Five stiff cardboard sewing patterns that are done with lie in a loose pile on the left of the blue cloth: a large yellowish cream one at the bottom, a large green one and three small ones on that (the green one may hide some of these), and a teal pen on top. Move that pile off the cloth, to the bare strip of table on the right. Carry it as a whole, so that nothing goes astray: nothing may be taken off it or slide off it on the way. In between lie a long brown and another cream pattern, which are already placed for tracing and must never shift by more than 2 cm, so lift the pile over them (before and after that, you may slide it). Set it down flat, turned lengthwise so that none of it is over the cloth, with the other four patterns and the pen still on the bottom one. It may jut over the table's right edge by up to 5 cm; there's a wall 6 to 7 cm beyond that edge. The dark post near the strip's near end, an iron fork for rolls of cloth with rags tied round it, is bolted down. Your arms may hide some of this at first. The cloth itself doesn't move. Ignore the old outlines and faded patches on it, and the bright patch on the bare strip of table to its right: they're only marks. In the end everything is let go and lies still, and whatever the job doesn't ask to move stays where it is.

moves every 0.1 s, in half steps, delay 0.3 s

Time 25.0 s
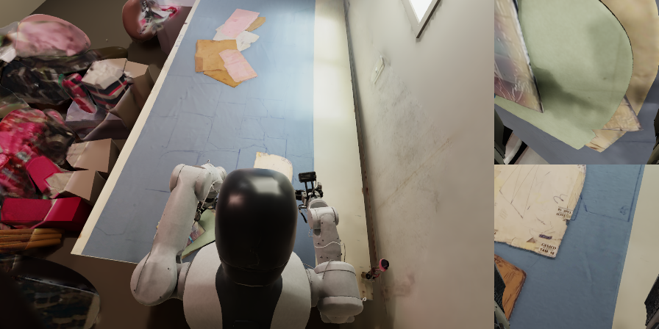C557 R564769395491555583599496513121e578768272 L445808373472592472565539565121e455682351

L496500481500502500500
L499498478500506500500
L501498477500508500500
L501498477500510500500
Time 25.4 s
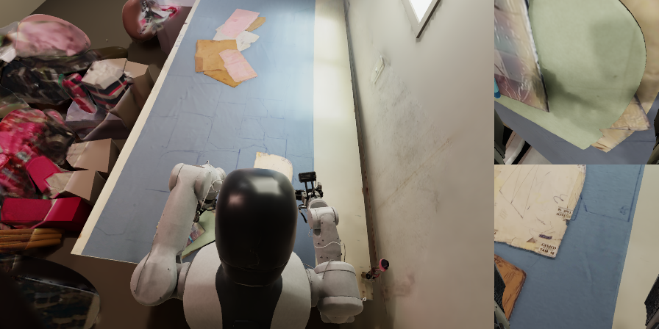C557 R564769395491555583599496513121e578768272 L444807371472592473565539565121e455680350

L499498478498510501500
L499498478497508500500e488488501
L500500480499508498500e484488502
L500500480499506498500
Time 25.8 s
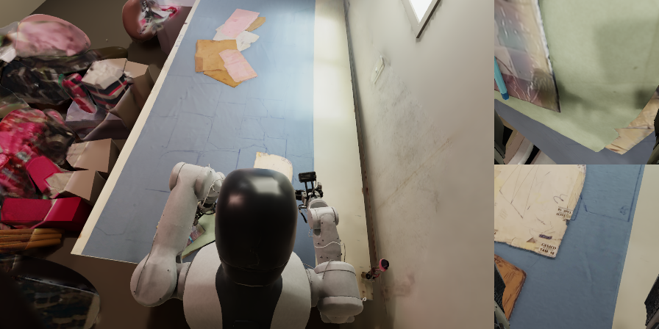C557 R564769395491555583599496513121e578768272 L443807367470592474569540561121e456677350

L501500484
L498500484500506500500
L498500484500506500500
L500498487e486494501
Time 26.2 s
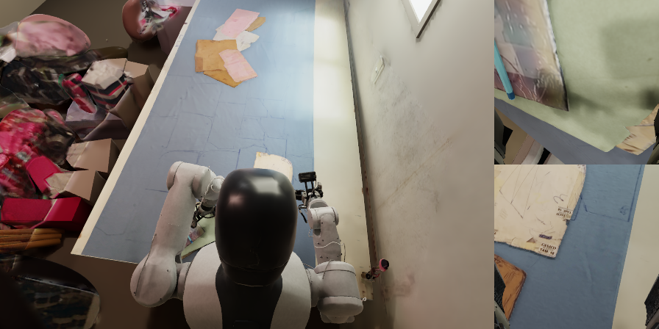C557 R564769395491555583599496513121e578768272 L443807364469592475572540557121e455676350

L501500492e482498503
L501504492499502498500
L500504493
L499502496
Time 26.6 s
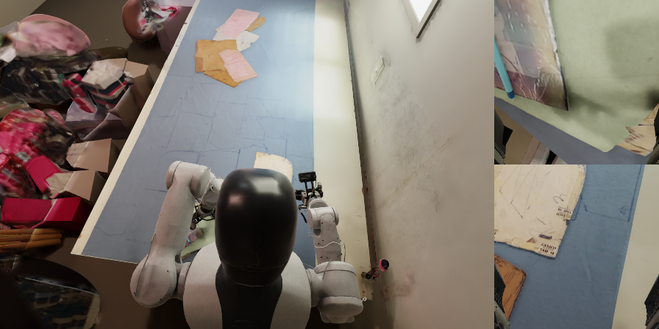C557 R564769395491555583599496513121e578768272 L442807362468592477573540555121e454675349

L501502494
L501502494
L501502494
L499502496
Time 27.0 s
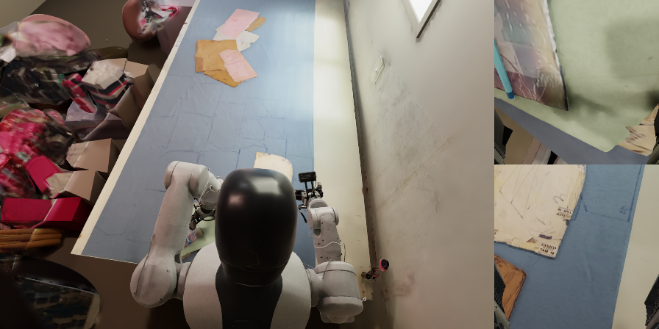C557 R564769395491555583599496513121e578768272 L442807362468592477574540554121e453675350

L499502496
L499502496
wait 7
L500496497
L502492499
L507488502
L511484512
L527484513503502500500
L539484509503506500500
L552488499503508500500
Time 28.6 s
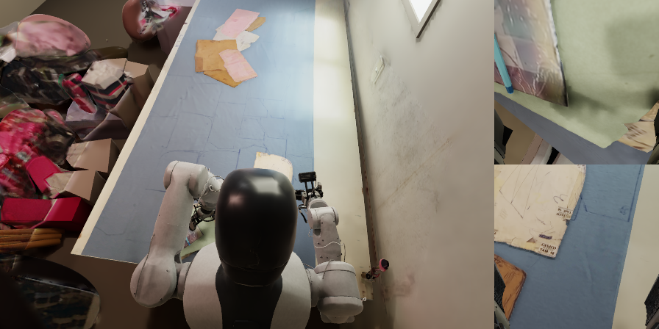C557 R564769395491555583599496513121e578768272 L443806360468591475574540554121e454674349

L551492495503508500500e514494495
L536496495502508499500e502498499
L530498493502506499500
L523500491
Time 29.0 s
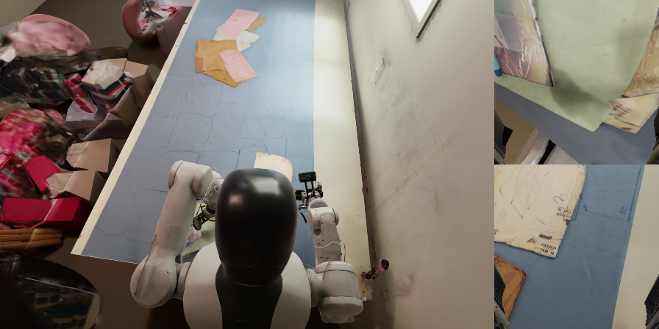C557 R564769395491555583599496513121e578768272 L450804360467591477575540552121e457673348

L526500491502506499500
L513498500
L510502500e494504502
L508504501501502502500e494506505
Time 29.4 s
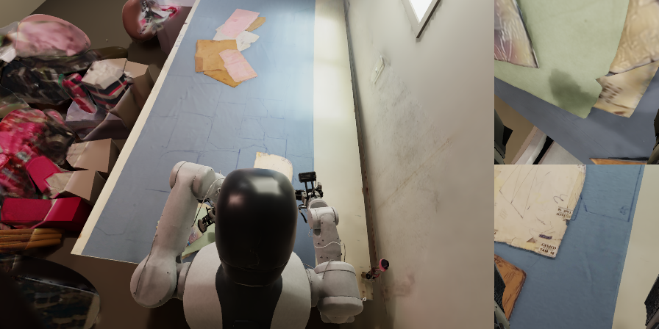C557 R564769395491555583599496513121e578768272 L456805357467592478577540549121e459673348

L509506496
L505508504
L502508506
L502506506
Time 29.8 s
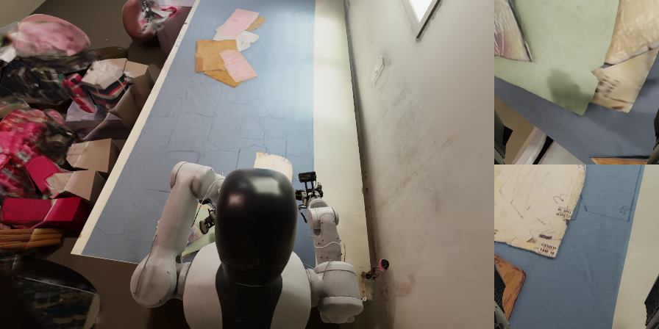C557 R564769395491555583599496513121e578768272 L458805355466592478578540548121e458674348

L500504507
L500504507
L500504507
L500502507e491504504
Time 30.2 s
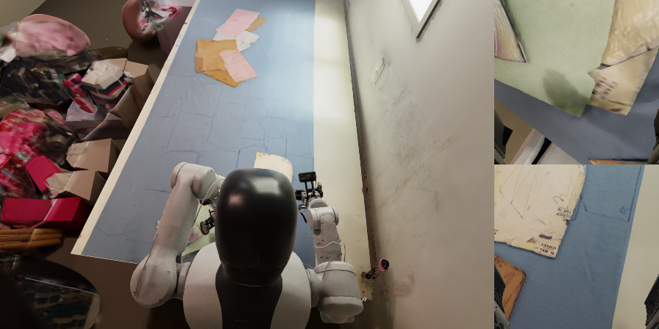C557 R564769395491555583599496513121e578768272 L459807355466592478578540548121e458675349

L500502507e490502503
L502502506
L500502507
L499500508
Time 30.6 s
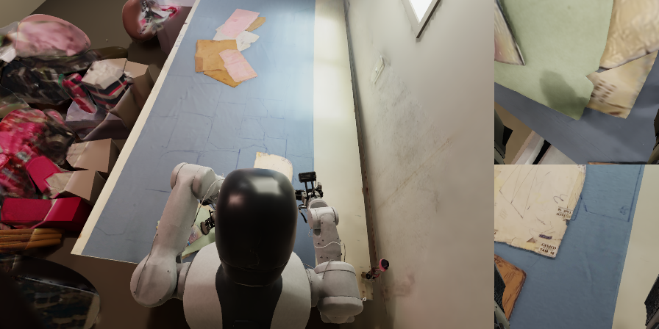C557 R564769395491555583599496513121e578768272 L459808355466592479578540547121e458676349

L499498508
L500500507
L500500507
L499500506
L499500506
L499500506
L499500506
L499500506
L498500504
L498498504
L498498504
L498500504
L498500504
L498498504
L497496502
L496494501
L494494492
L490496490
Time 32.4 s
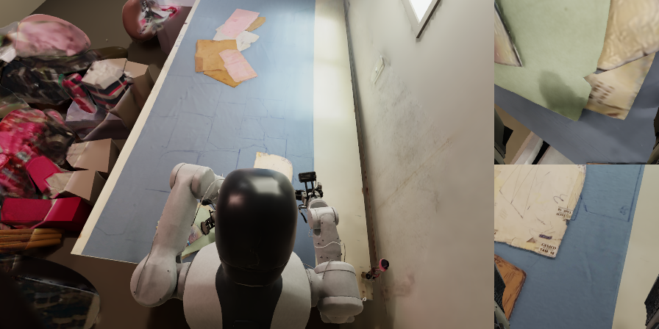C557 R564769395491555583599496513121e578768272 L459808356466592479578540548120e457676349

L488498487
L485498486
L486498485500502500500
L486498485500504500500
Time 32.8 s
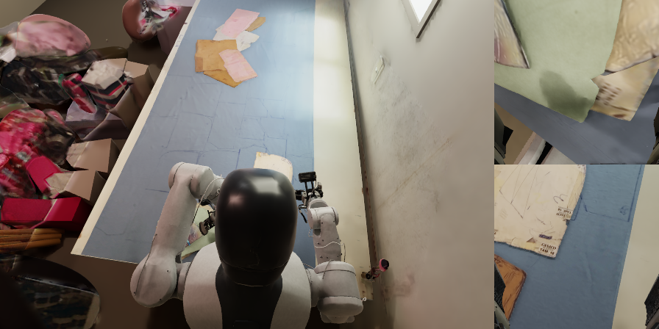C557 R564769395491555583599496513121e578768272 L456807355466592480579540548120e457675349

L488498484500506500500
L488498484500508500500
L492498489
L493498490e488498501
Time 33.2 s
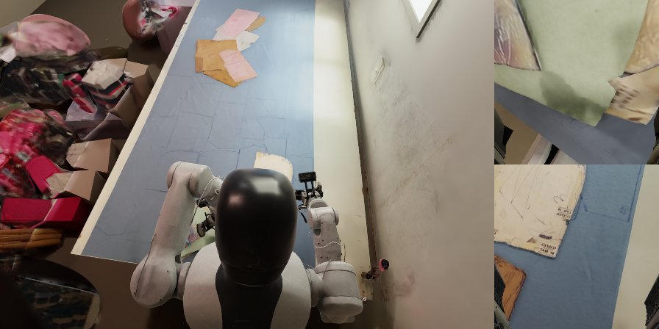C557 R564769395491555583599496513121e578768272 L454808353466592481580539546120e456674349

L493498490498504501500
L495498486
L495500486497504500500
L493500488499504498500
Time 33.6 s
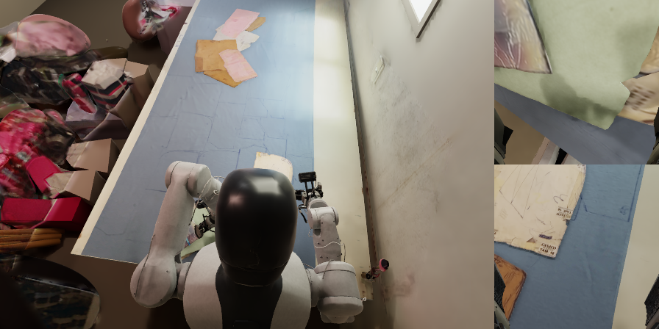C557 R564769395491555583599496513121e578768272 L452807351465592483581539543120e455673349

L494498489
L494498492500502500500
L498498497
hold
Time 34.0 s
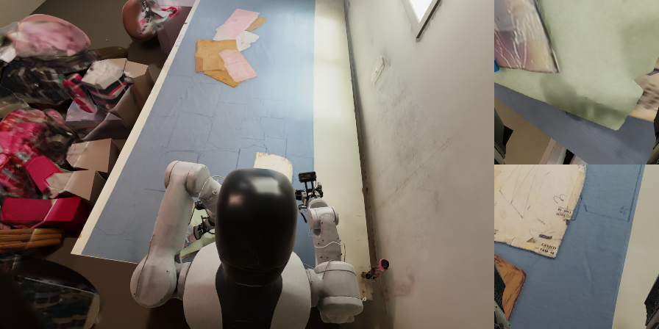C557 R564769395491555583599496513121e578768272 L451808349465592483582539541120e454673349

hold
hold
L505496504
L513494510500496500500
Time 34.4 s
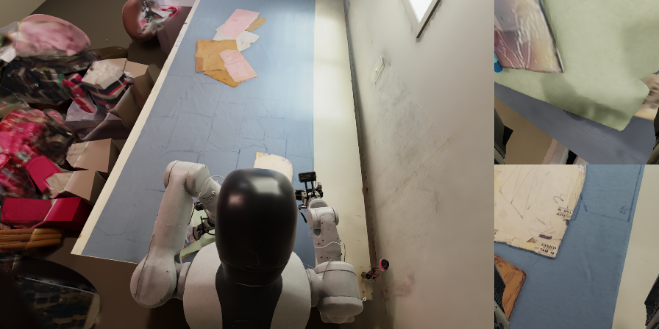C557 R564769395491555583599496513121e578768272 L450807349464592483583539540120e454672349

L522496523500492500500
L526498525500492500500
L525500524500492500500
L517502512
L514504509500496500500
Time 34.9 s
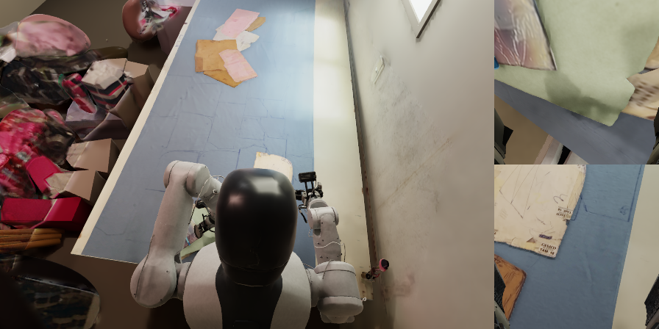C557 R564769395491555583599496513121e578768272 L452806352465592482581540543120e454672349

L515504506
L514504509499498498500
L513504508499496498500
L508504504
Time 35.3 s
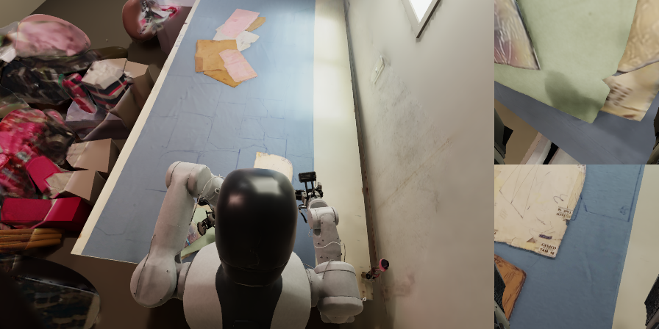C557 R564769395491555583599496513121e578768272 L456806355465592480579540547120e455674349

L506504501
L503506498
L502506496
L502506496
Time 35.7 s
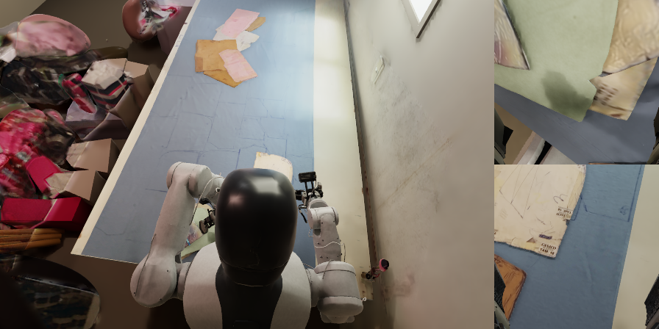C557 R564769395491555583599496513121e578768272 L457807357466592480578539548120e455675349

L500506497
L502506499
L502506499
L502506499
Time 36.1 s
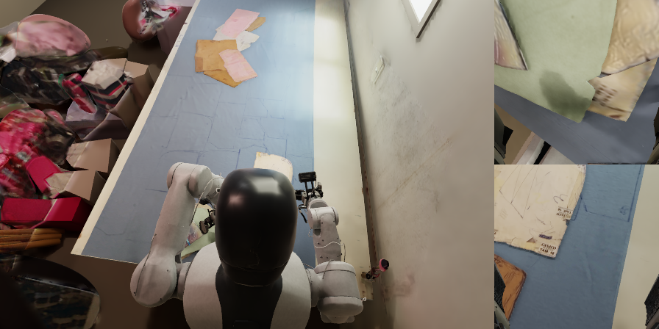C557 R564769395491555583599496513121e578768272 L457808356467592479578539548120e455676350

L500504497
hold
hold
hold
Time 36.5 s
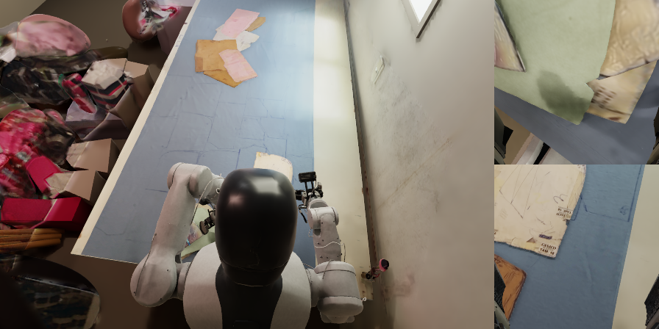C557 R564769395491555583599496513121e578768272 L457808356467592479578539548120e456676350

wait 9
L500500497
L500498497
L495498494
L492498493
L491498492
L491498494
L495498496
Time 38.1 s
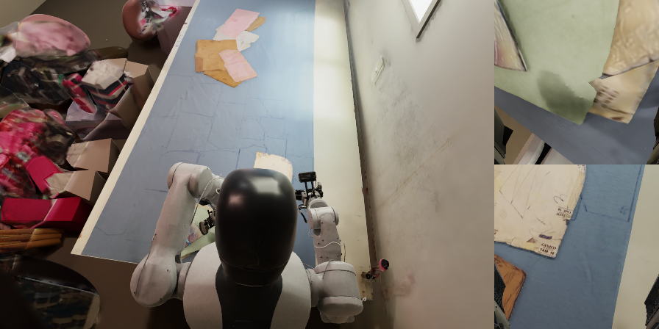C557 R564769395491555583599496513121e578768272 L457808355466592479579540547120e455676350

hold
hold
hold
L499500498
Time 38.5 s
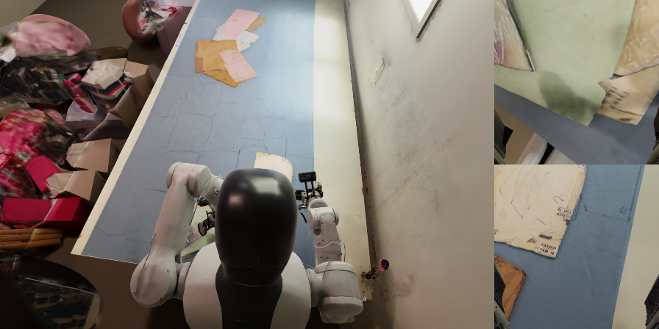C557 R564769395491555583599496513121e578768272 L456808354466592479579540548120e455675350

L498500497500502500500
L494500492500504500500
L490500490500506500500
L488500487500506500500
L485500486501508502500
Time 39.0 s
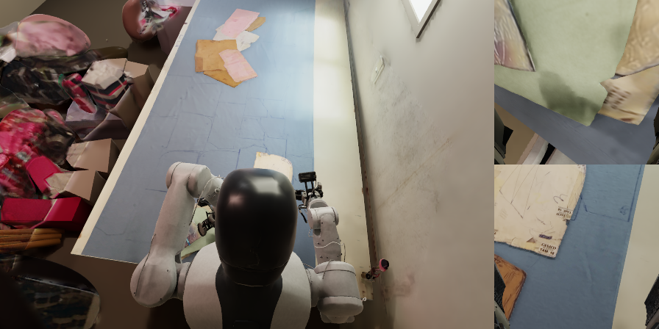C557 R564769395491555583599496513121e578768272 L455808354466592480579539547120e455675349

L484500485500508503500
L485500484498506501500
L489500486500506500500
L489500488
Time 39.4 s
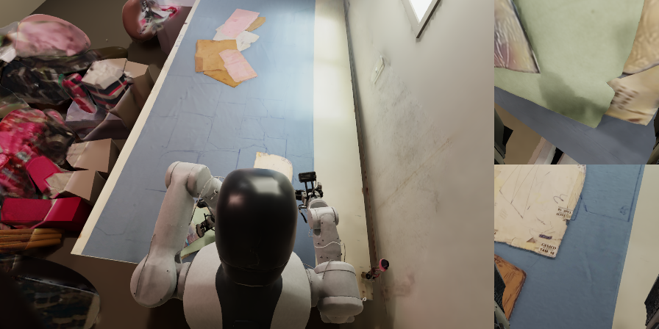C557 R564769395491555583599496513121e578768272 L453808352465592482581539543121e455674349

L489500488498506501500
L491500492
L492500493
L492500493
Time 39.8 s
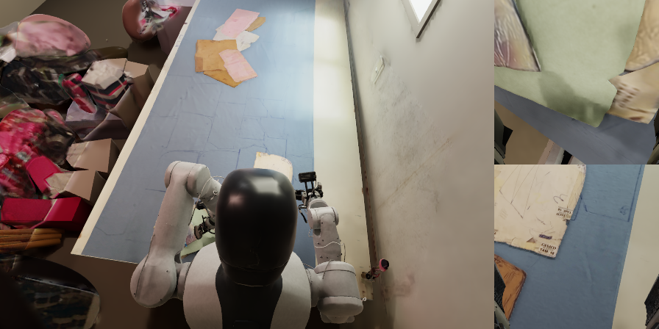C557 R564769395491555583599496513121e578768272 L451808350464592484583539540121e454673349

L494500495
L496500495
hold
Le490502503
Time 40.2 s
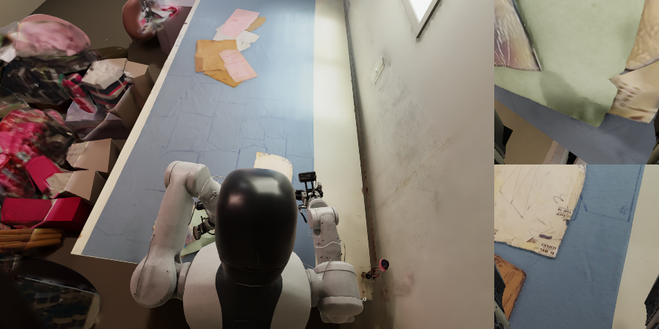C557 R564769395491555583599496513121e578768272 L450808349464592484583539539121e454673349

L496502495
L497502492e498500501
L495502486
L491502482
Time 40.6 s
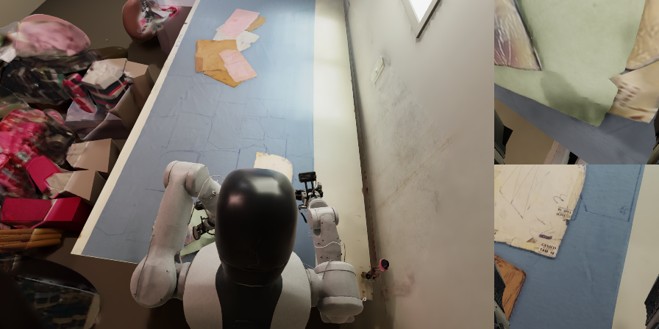C557 R564769395491555583599496513121e578768272 L450808349464592484583540539121e454673349

L485502474
L482500469
L479500465
L481502467
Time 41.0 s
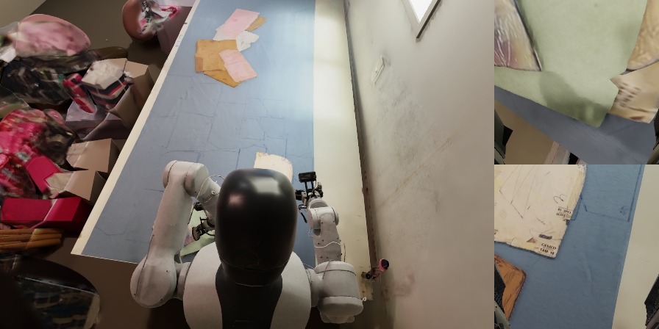C557 R564769395491555583599496513121e578768272 L449808348465592485584538539121e453672349

L480502473498504501500e481502504
L476500471497508502500e481502504
L479502471496508501500
L482502476497506500500
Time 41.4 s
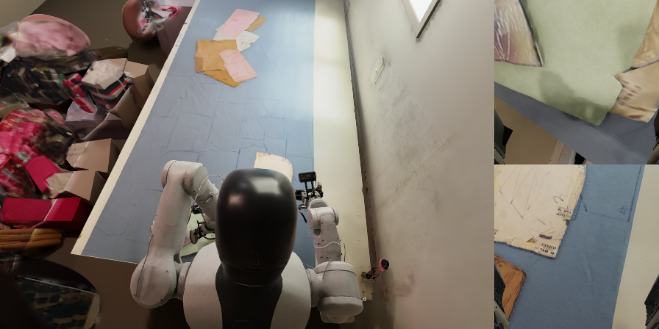C557 R564769395491555583599496513121e578768272 L447808344465592485584538539121e452671349

L483500478497504502500
L482500476497504502500
L484502482497506502500
L485500484
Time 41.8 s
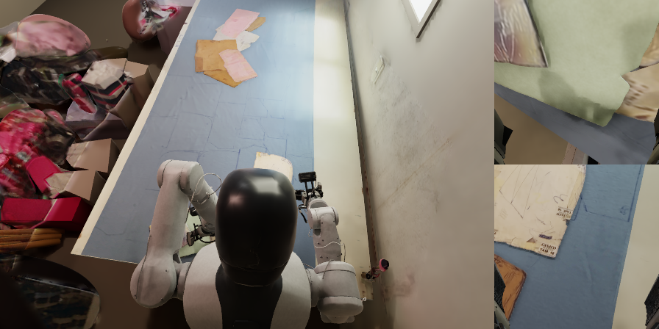C557 R564769395491555583599496513121e578768272 L443808341464592487586538534121e449671349

L487500482
L487502482497502502500
L489502486
L490502487
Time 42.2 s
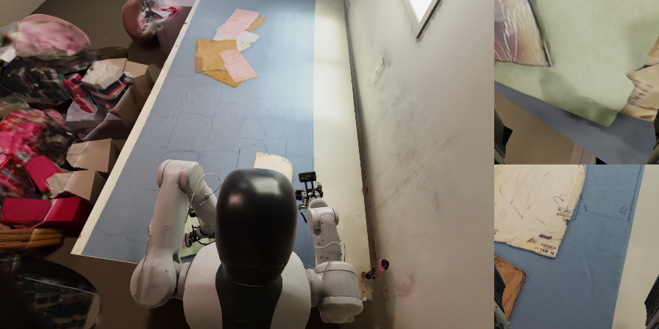C557 R564769395491555583599496513121e578768272 L442808340463592488586539532121e449671349

L490500487
L492500486
L493500488
L494502489
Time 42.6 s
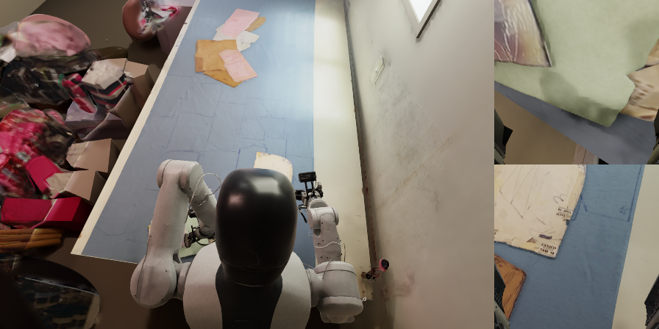C557 R564769395491555583599496513121e578768272 L441808340463592488587539531121e449671349

L494502489
L494502489
L494502489
L496502491
L496502491
L496502491
L496502491
L494502489
L496502491
L493502488
L492502483
L489502476
L487502470
L487502470
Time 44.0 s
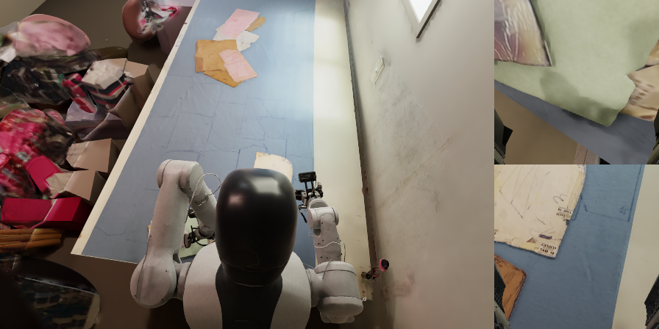C557 R564769395491555583599496513121e578768272 L441808339463592488587539531121e449671349

L487502470
L500500500500500500500
L500500500
hold
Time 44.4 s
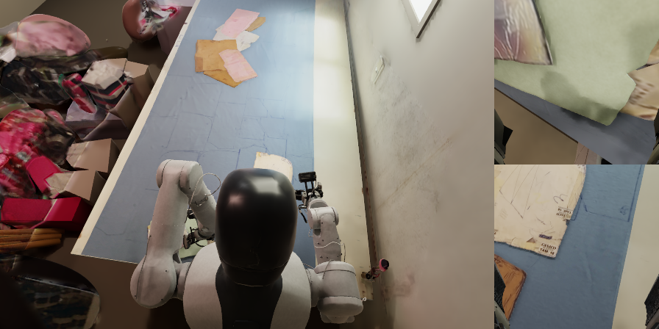C557 R564769395491555583599496513121e578768272 L440808338463592489587539531121e449670349

L499500496
hold
hold
L502496503498500504500e509502498
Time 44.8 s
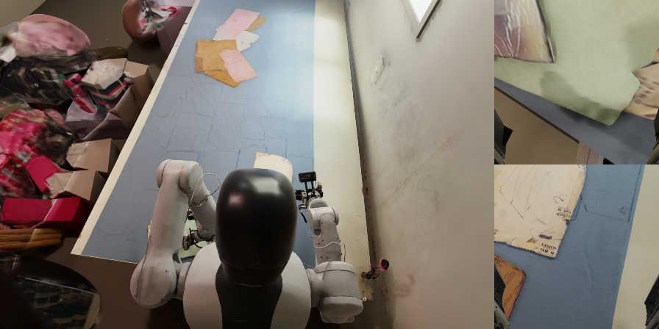C557 R564769395491555583599496513121e578768272 L440808337463592489587538531121e450671349

L507488510494500515500e532502496
L520478517491502524500e557506490
L536470518490502527500e569506486
L543470511489500523500e565506484
L535480504494498515500e545504487
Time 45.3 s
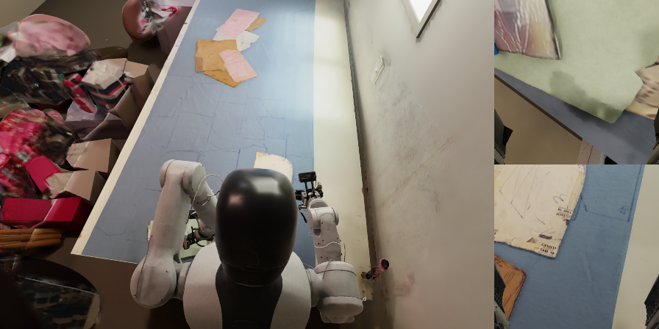C557 R564769395491555583599496513121e578768272 L440805338454587485582549530121e454671348

L518492504e521502492
L507498502
hold
hold
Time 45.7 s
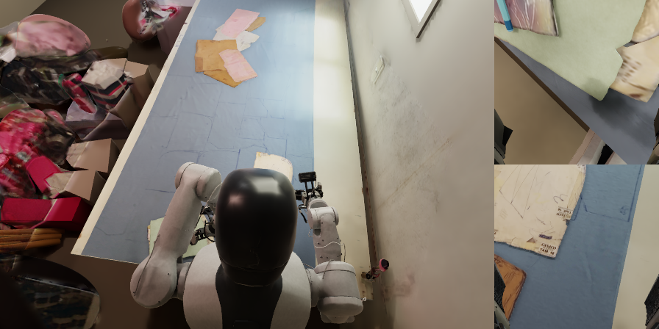C557 R564769395491555583599496513121e578768272 L446800339445581480576559528121e463672346

hold
L501506502
L501512502
L499510498
L499510498
L500512500
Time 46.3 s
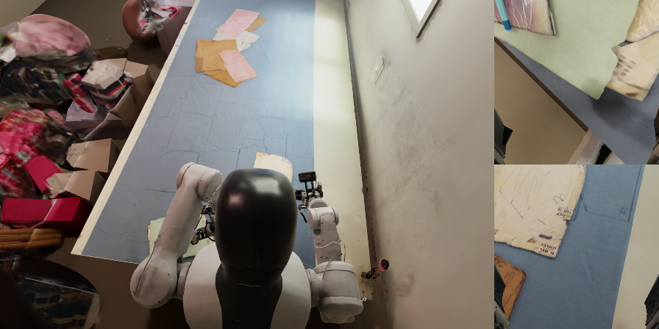C557 R564769395491555583599496513121e578768272 L447801339444580480575559528121e464673346

L499512498
L499508498e490510507
L499506498e488508507
L502506499
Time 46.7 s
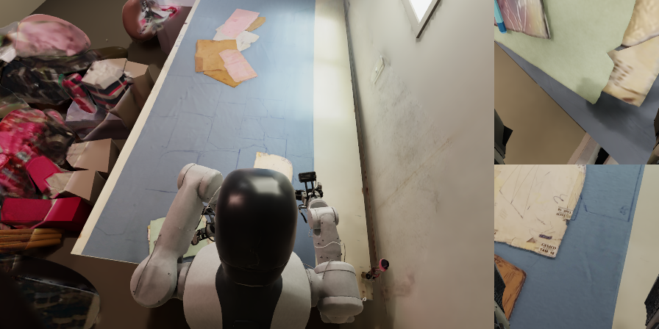C557 R564769395491555583599496513121e578768272 L447803339444580480575559528121e464674346

L502504499
L500504500
L499504498
L499504498
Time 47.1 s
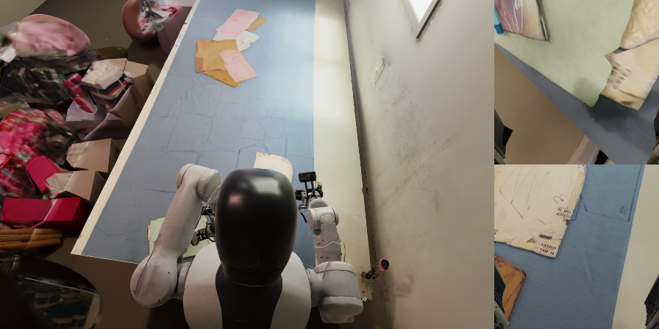C557 R564769395491555583599496513121e578768272 L447804339444580480575559528121e463676347

hold
hold
hold
hold
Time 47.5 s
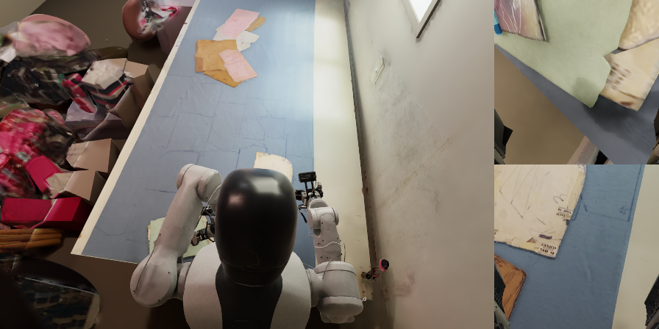C557 R564769395491555583599496513121e578768272 L447804339444580480575560528121e463676347

hold
L500504500
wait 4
L497500500
L494500499
L489500496
L484500492
L479498488500502500500
L472498483500504503500
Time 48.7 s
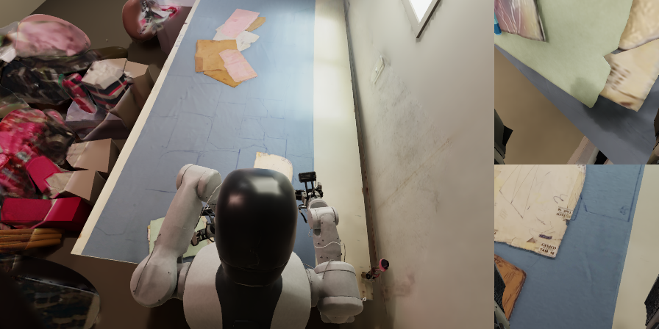C557 R564769395491555583599496513121e578768272 L446804339445581480576559528121e462676347

L500500500500500500500
L500500500
hold
hold
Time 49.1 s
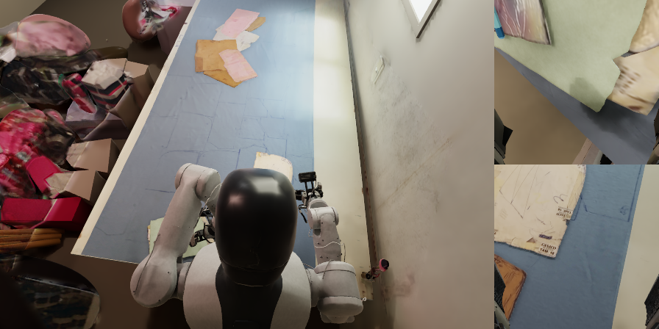C557 R564769395491555583599496513121e578768272 L444804338445581481576559528121e462675348

hold
hold
hold
hold
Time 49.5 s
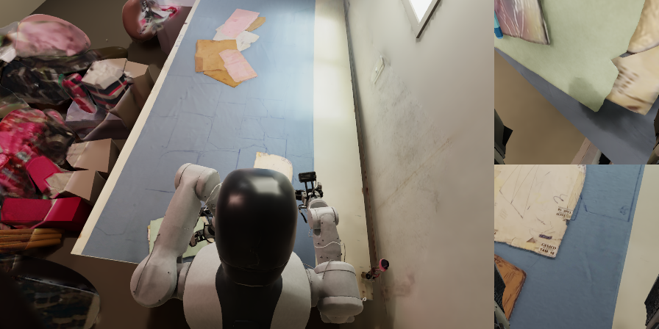C557 R564769395491555583599496513121e578768272 L445805338445582481576558528121e462675348

hold
L501498502500500503500
L503496500498500504500
L503498500
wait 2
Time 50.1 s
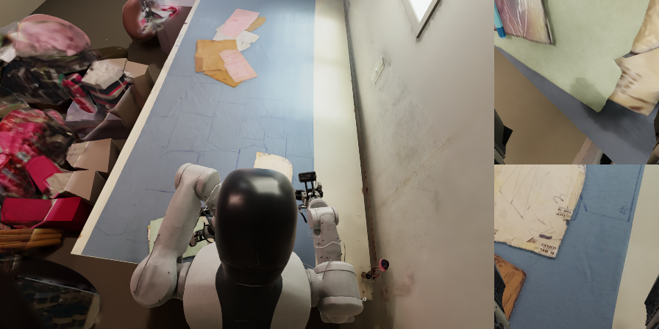C557 R564769395491555583599496513121e578768272 L444804338444581481576559528121e462675348

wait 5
L502500499
L503502500
L499502498
L495500496500502500500
L492500493
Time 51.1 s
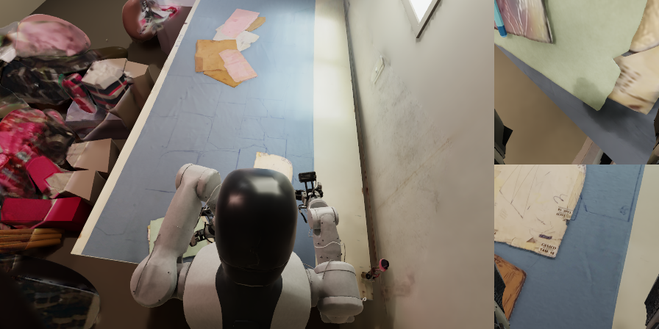C557 R564769395491555583599496513121e578768272 L445804338444580480575560528121e462676347

L490500493500504500500
L486498491500506500500
L481498484498506501500
L481498484498506501500
